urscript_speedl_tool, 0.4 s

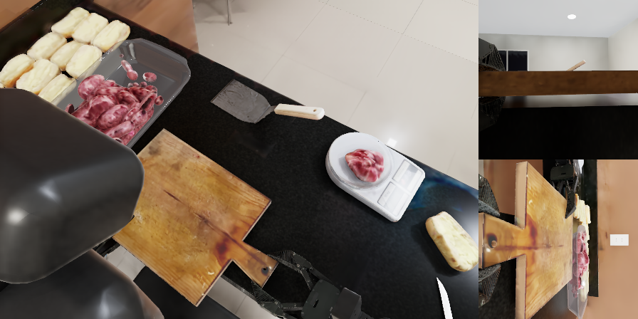R 43 723 137, -79 27 55, 57 -1 82, 63. L -244 728 245, 70 0 72, 1 100 -1, 24. Camera 763, 0 88 48, 100 0 0

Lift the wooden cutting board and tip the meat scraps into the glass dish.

speedl(in_tool([-0.045, -0.007, 0.009, -0.01, 0.01, 0.00]), a=5) # right
rq_move(197) # right
speedl(in_tool([0.003, 0.041, -0.004, 0.00, 0.00, 0.01]), a=5) # left
rq_move(255) # left
